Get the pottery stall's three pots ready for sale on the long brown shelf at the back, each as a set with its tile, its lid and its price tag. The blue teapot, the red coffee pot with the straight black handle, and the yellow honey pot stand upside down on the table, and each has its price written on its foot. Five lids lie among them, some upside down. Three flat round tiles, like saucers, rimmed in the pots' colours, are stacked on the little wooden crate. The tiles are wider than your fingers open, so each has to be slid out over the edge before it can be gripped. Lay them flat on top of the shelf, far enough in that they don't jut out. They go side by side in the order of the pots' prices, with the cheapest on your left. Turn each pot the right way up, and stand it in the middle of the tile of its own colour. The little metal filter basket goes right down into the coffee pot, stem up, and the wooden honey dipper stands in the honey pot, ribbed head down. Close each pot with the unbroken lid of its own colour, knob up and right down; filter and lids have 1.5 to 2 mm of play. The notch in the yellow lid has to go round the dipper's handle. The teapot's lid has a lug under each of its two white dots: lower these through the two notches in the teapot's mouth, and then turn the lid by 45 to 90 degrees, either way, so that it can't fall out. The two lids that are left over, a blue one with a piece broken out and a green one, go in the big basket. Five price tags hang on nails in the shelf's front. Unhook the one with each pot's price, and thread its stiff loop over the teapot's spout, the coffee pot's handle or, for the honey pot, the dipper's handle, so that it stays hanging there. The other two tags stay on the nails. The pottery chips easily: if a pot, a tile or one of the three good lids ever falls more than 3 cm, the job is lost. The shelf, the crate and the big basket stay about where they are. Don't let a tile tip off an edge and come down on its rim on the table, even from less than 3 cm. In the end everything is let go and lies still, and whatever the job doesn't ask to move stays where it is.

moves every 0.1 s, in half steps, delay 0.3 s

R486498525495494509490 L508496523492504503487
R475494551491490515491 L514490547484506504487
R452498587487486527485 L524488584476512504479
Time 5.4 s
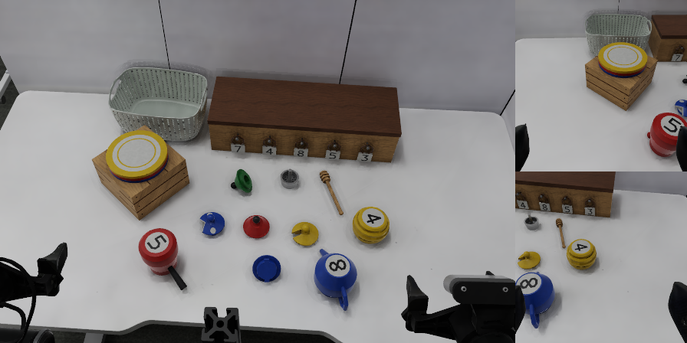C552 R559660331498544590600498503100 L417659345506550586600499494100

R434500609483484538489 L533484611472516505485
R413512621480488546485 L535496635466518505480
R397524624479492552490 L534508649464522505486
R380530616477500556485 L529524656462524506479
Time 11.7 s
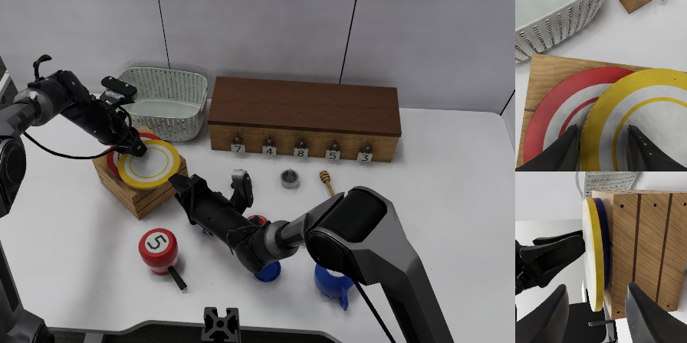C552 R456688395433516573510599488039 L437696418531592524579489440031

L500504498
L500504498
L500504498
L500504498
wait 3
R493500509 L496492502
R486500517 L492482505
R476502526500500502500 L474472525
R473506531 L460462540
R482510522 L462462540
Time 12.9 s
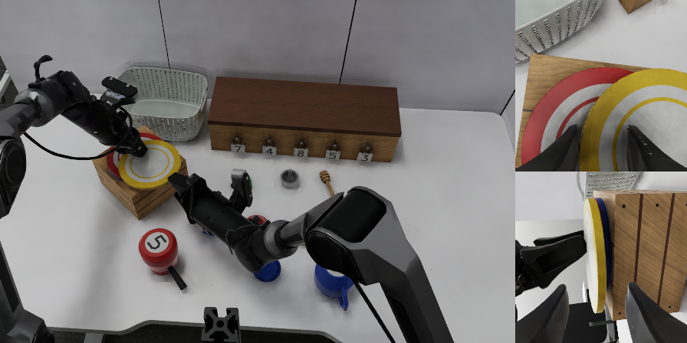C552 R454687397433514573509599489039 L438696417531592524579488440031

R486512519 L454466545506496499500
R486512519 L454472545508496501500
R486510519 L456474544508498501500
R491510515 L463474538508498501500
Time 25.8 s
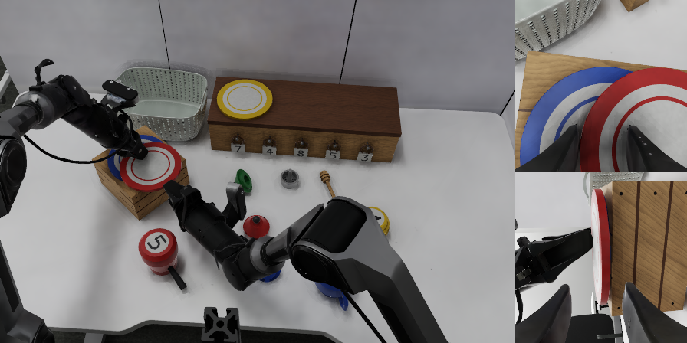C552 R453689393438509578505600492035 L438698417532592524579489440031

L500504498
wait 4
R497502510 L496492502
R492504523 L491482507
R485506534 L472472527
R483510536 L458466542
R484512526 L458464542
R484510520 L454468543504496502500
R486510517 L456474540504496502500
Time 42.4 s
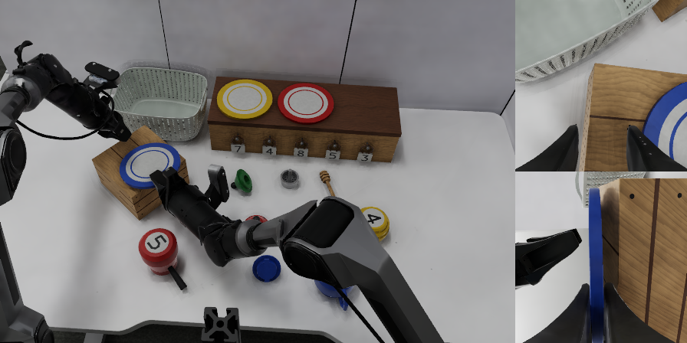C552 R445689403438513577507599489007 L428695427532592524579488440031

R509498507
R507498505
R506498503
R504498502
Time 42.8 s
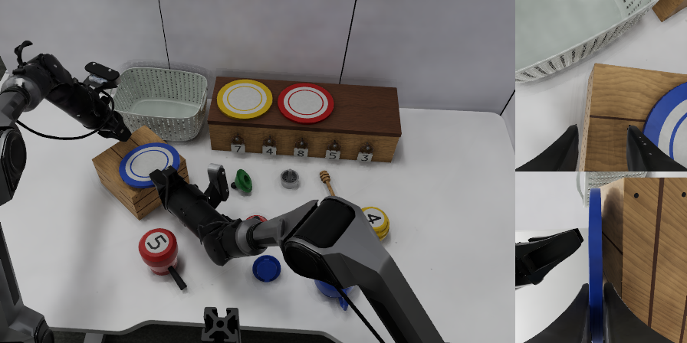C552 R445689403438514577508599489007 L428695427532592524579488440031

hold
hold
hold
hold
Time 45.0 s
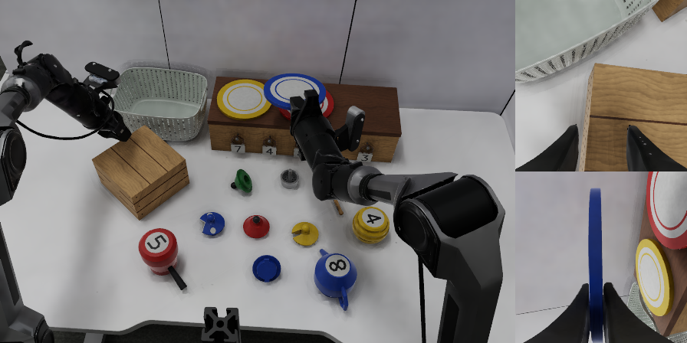C552 R516664429482515597495599483007 L428695427532592524579488440031

R608548540489516493494
R598540535489516493494
R573526525491512495494
R554518519493508495494
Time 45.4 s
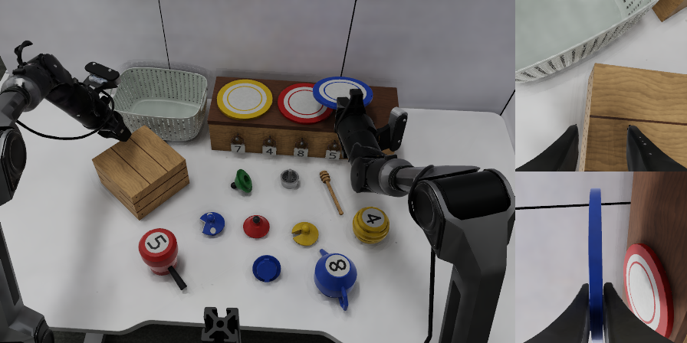C552 R540672437495521598497598479007 L428695427532592524579488440031

R525510514
R507504511
R497500510
R493498509
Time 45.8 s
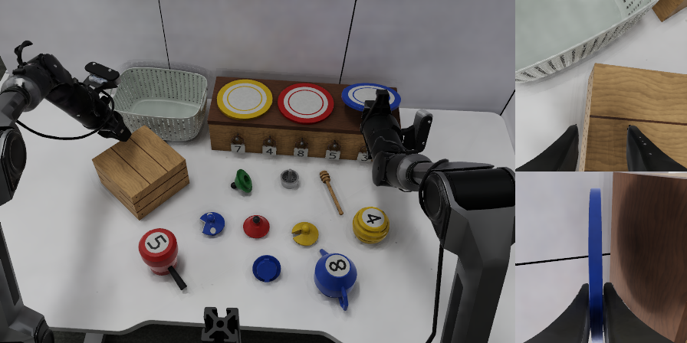C552 R554677440505527596497596473007 L428695427532592524579488440031

R495498509
R495498509
R495498507
R496500504
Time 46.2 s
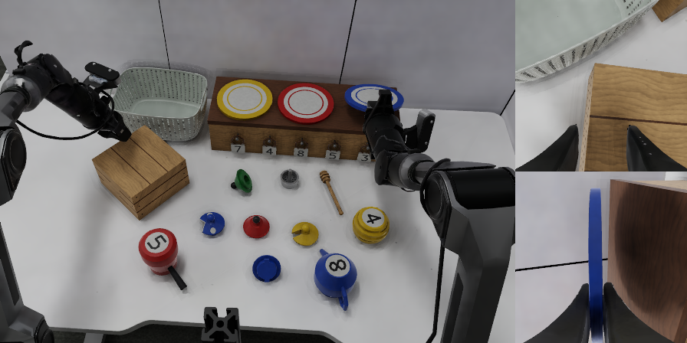C552 R554678440505528596497596472007 L428695427532592524579488440031

hold
hold
hold
R500496502
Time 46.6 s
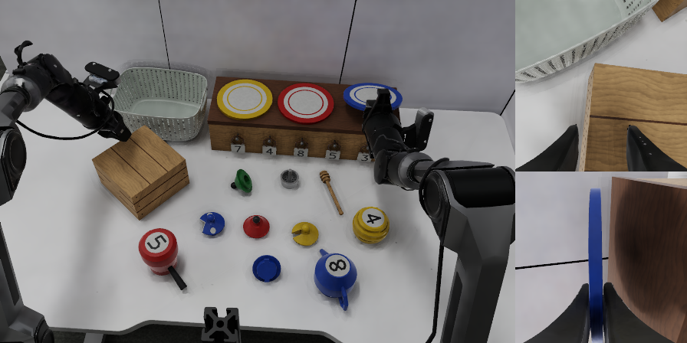C552 R554678441504528596498596473007 L428695427532592524579488440031

hold
hold
hold
hold
hold
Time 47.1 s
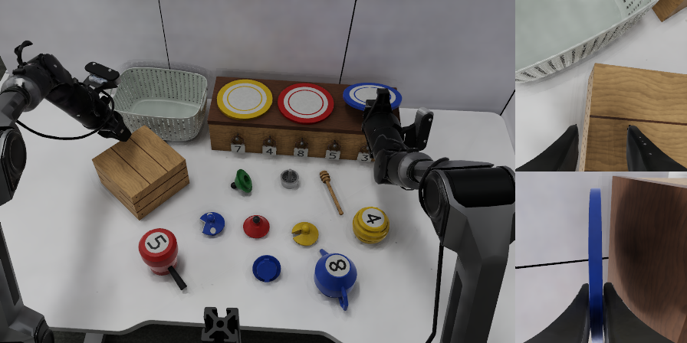C552 R554678441504527596498596473007 L428695427532592524579488440031

R494508503
R488516505
R487524507502500502494
R489526507
R492518505500500502514
R494508501500500502509
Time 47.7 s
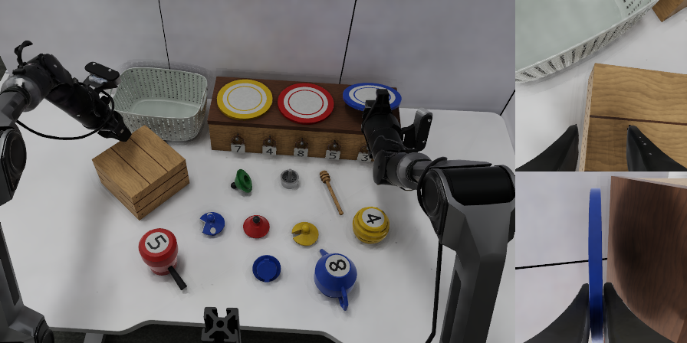C552 R553679442504527596499596473007 L428695427532592524579488440031

R496500500500500502505
R496502498
R496504498
R496504498
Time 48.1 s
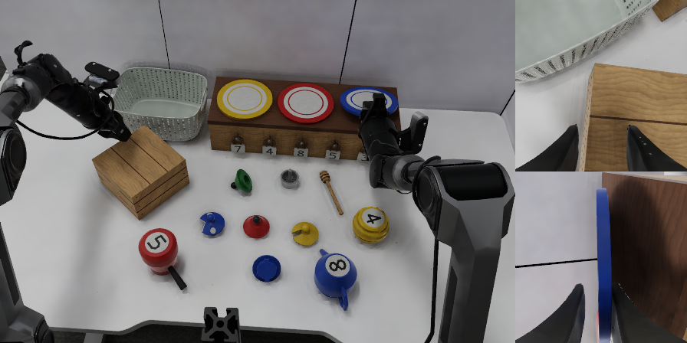C552 R553682443504526597499597474016 L428695427532592524579488440031

R498502500490502501515
R500500500480502500515
R504506498468502499508
R507506493460502500500
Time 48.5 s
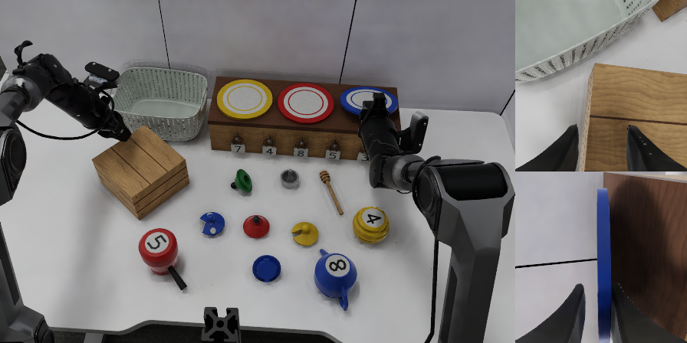C552 R552682443504526597499597474022 L428695427532592524579488440031

R505510485462500500500
R500514476466498501500
R495510466478498502500
R495502464488498501500
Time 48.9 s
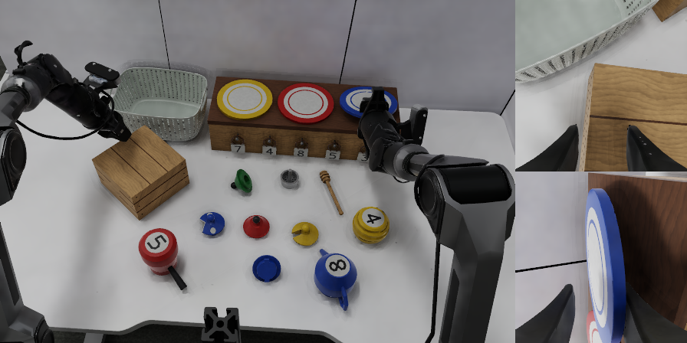C552 R553683444505543590498590457030 L428695427532592524579488440031

R497498466494498501500
R499502468
R497496466
R497488464
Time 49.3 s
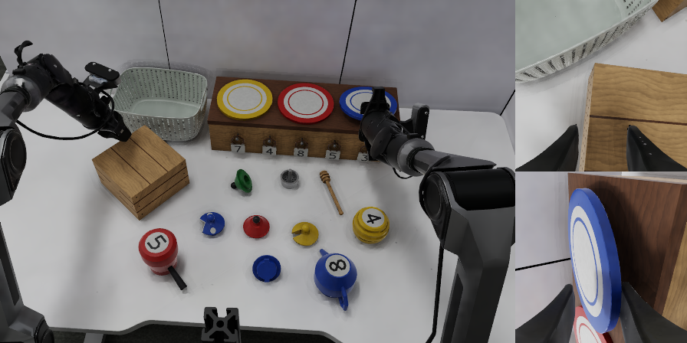C552 R553684440504550587498587450030 L428695427532592524579488440031

R497488472
R498496482
R499504488
R499508488
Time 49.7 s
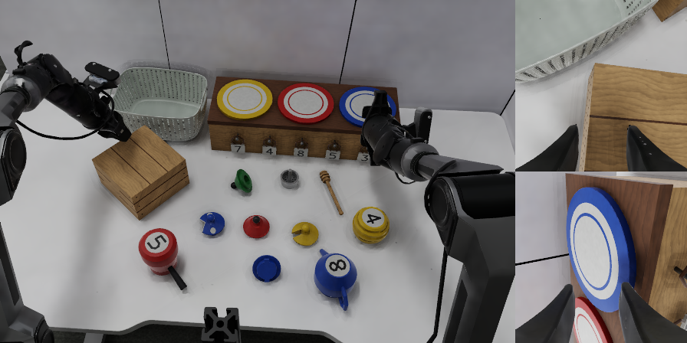C552 R552681436504550587498587450030 L428695427532592524579488440031

R499508488
R499508488
R497508492
R497506494
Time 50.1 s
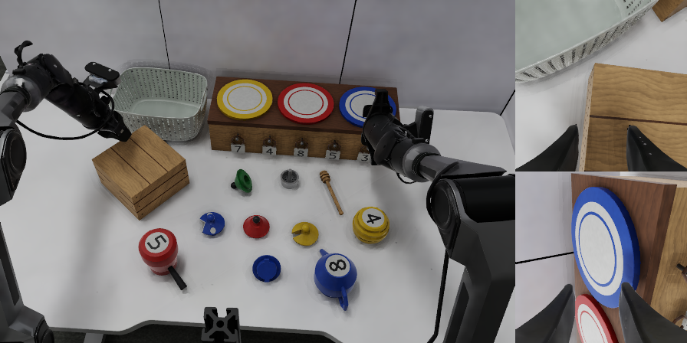C552 R553681436504550587498587450030 L428695427532592524579488440031

R498504496
R498502498
R500502498
hold
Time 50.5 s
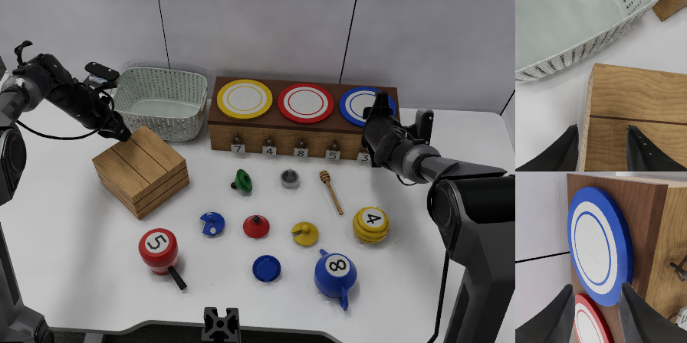C552 R552681435504551586498586449030 L428695427532592524579488440031

hold
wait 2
L529486493504508500512
L557472487508516499512
L595454469512530497518
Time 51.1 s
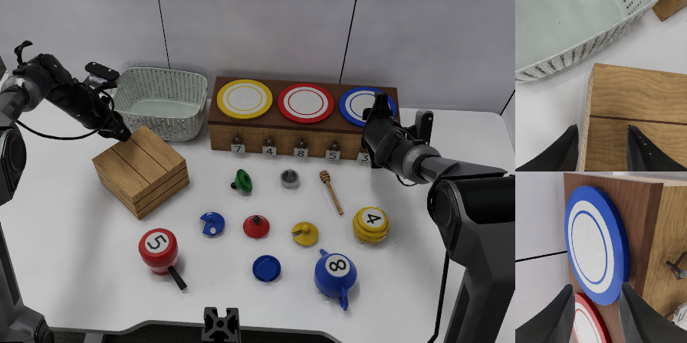C552 R552682434504551586498586449030 L428695427532592524579488440031

L624444456516540495513
L645444436515548491518
L653448423515552489513
L656466407511554487519
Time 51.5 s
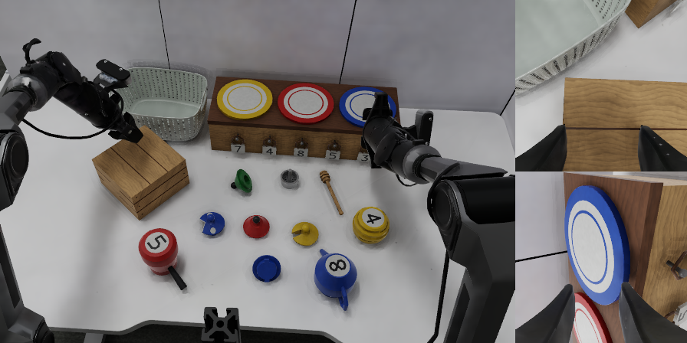C552 R552682434504551586498586449030 L439690423535590524570491430053

L653482397507556485514
L648504390502558484519
L644520388498558484513
L642534388498560484517
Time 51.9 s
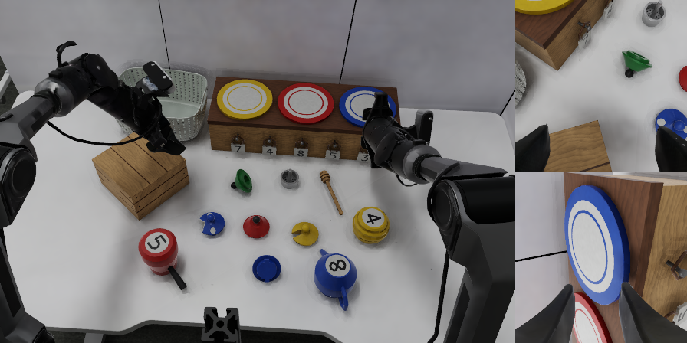C552 R552682434504551586498586449030 L460683411546587519549493413074

L640546392496560484512
L639560394498560484506
L639566396498558484500
L639560398504556484500
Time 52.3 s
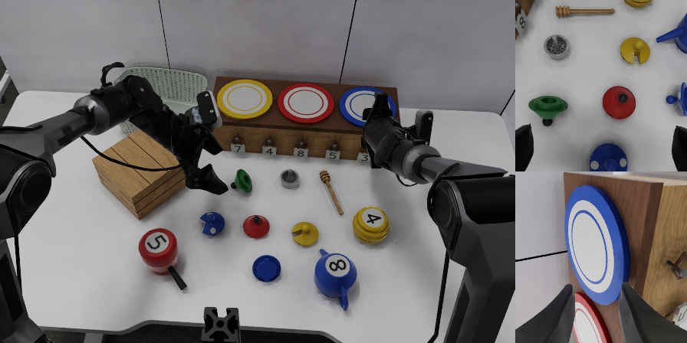C552 R552682434504551586498586449030 L486687390558582498511490401099

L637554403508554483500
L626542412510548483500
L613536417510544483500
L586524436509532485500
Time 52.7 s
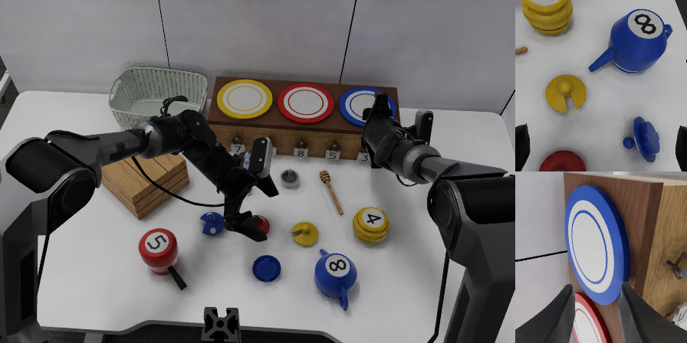C552 R552682434504551586498586449030 L505697375560578480480490402099

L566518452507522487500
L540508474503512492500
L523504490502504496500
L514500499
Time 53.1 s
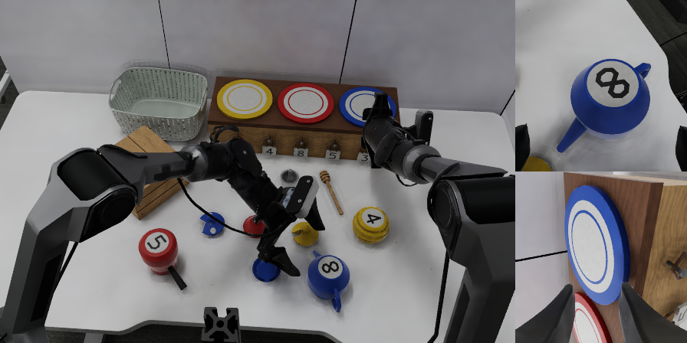C552 R552682434504551586498586449030 L522704361560574469455498411099

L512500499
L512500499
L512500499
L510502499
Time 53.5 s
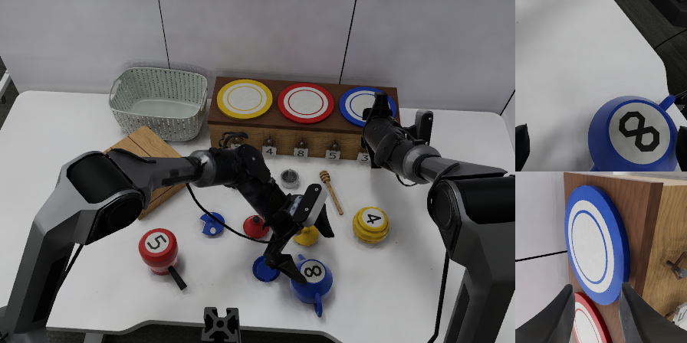C552 R552682434504551586498586449030 L523704360560574468453499412100

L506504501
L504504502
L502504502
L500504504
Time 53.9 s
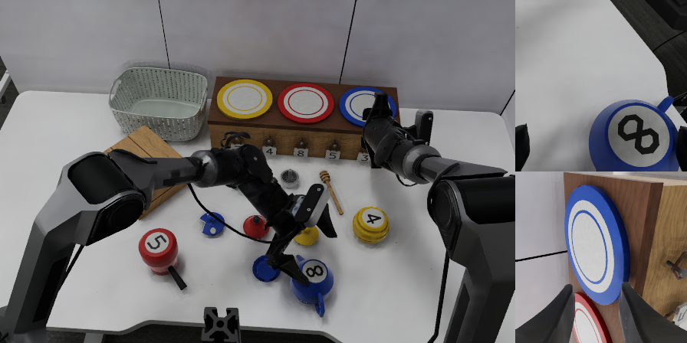C552 R552682434504551586498586449030 L525703359560573467453500412100

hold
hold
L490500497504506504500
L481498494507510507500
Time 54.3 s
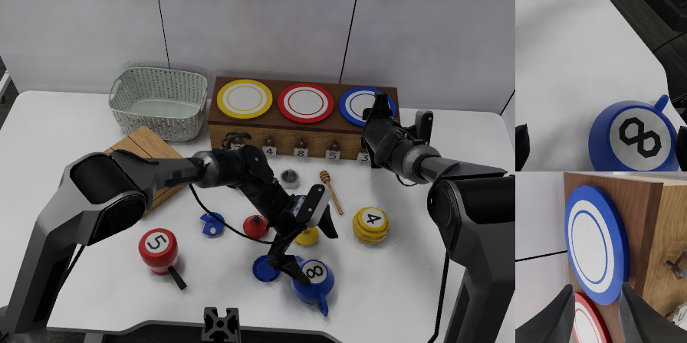C552 R552682434504551586498586449030 L525704359560573467453499412100

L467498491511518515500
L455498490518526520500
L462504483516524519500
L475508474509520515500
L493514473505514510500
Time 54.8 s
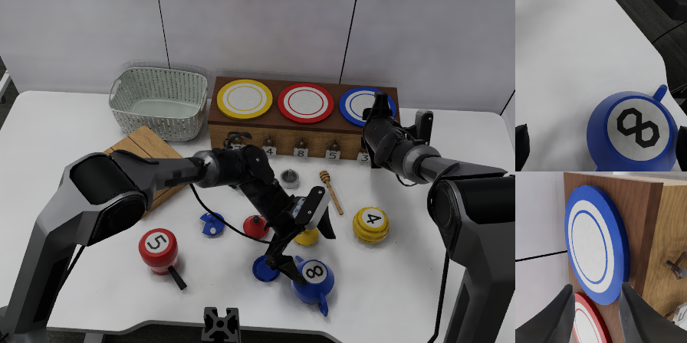C552 R552682434504551586498586449030 L522705360556577468449501414100

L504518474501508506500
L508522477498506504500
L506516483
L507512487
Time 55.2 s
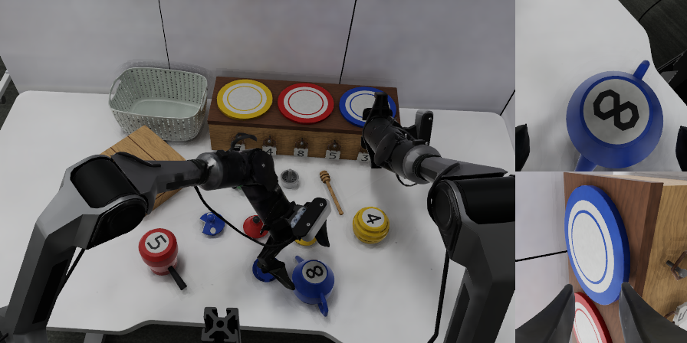C552 R552682434504551586498586449030 L519708357547583469442503419100

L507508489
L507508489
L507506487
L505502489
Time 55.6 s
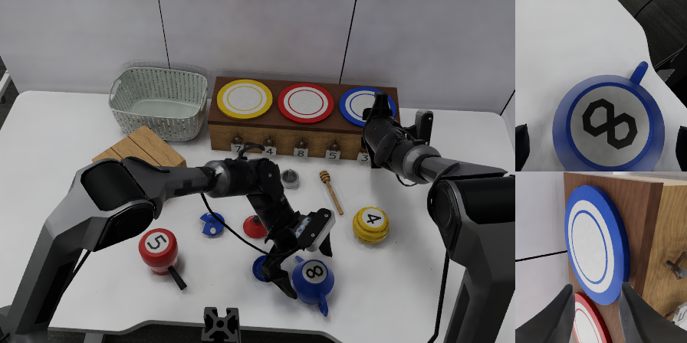C552 R552682434504551586498586449030 L520712355545583468440502420100

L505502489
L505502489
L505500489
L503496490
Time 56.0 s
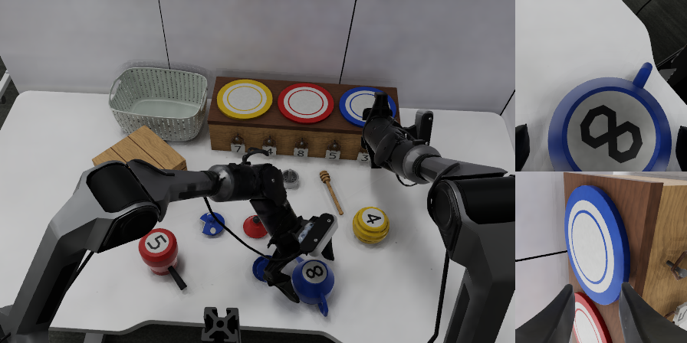C552 R552682434504551586498586449030 L521714355545584468441501420100

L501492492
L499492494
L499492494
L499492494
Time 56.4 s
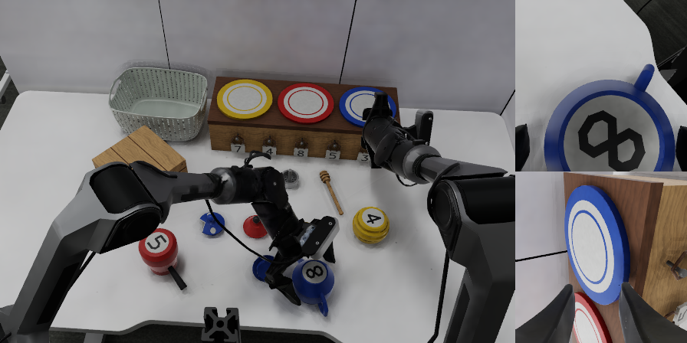C552 R552682434504551586498586449030 L522715354545584468441501419100

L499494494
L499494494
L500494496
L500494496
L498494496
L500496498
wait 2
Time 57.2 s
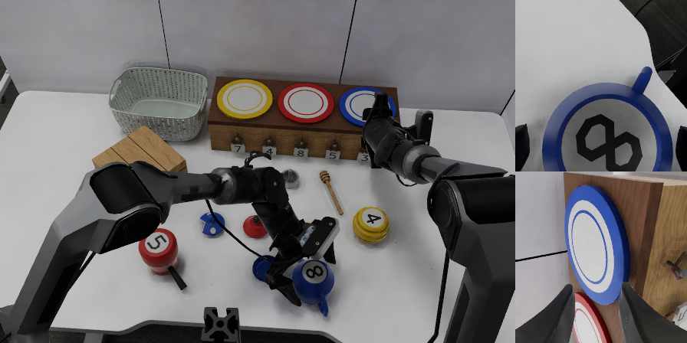C552 R552682434504551586498586449030 L522715353545583468440501420100

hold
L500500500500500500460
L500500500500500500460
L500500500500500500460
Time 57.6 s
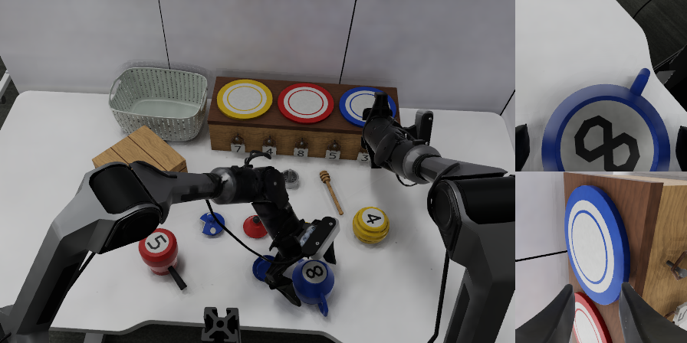C552 R552682434504551586498586449030 L522714353545583467440501420100

L500500502500498500460
L500478500502500498460
L500456498504500498460
L494438501516508498490
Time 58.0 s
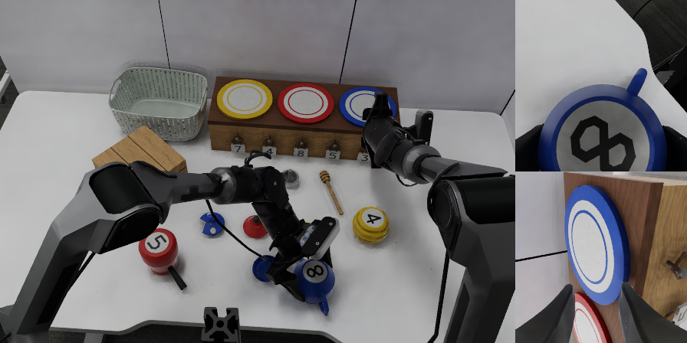C552 R552682434504551586498586449030 L522714353545583467440501420076

L486432503528514499490
L479434516546520500490
L476438526562526498490
L478442540572526495490
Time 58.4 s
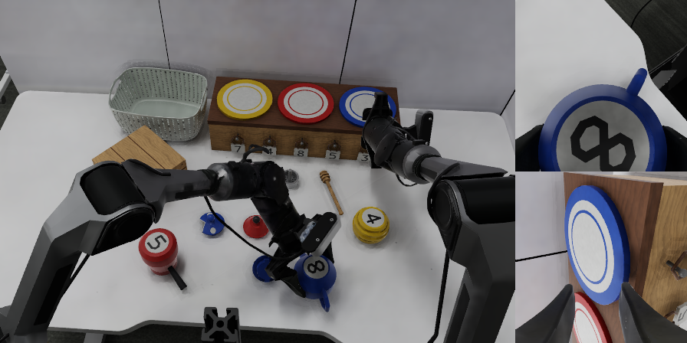C552 R552682434504551586498586449030 L522707354545585472437507423076

L483444550579528490490
L489446555581528486490
L496446559583530484490
L505452558582532480490
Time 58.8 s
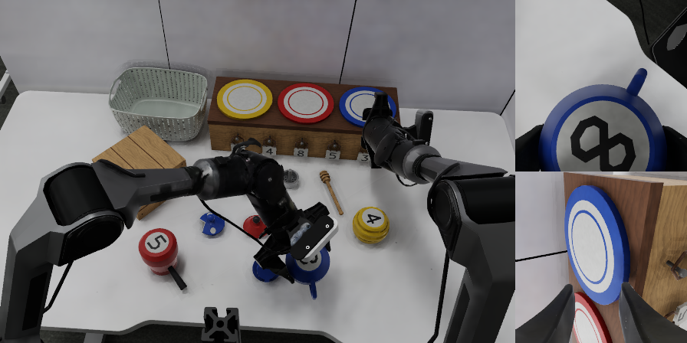C552 R552682434504551586498586449030 L517697358542590495425531442076

L511454555580536476490
L515464553578540473490
L517470549578542471490
L514478543575546469490
